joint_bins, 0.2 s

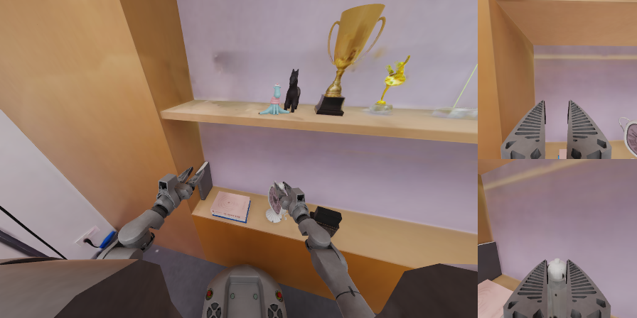R joints -91 -4 1 -99 2 5 9, 466 -203 302, 98 15 -13, 15 -99 1, 44. L joints 104 20 -10 -124 -22 2 -12, 418 247 442, 97 -25 -3, -25 -97 0, 54. Base. Camera -105 24 859, 83 2 -55, 2 -100 -1

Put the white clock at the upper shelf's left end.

114 117 136 86 141 100 147 0 128 128 128 128 128 128 128 119 128 128 128
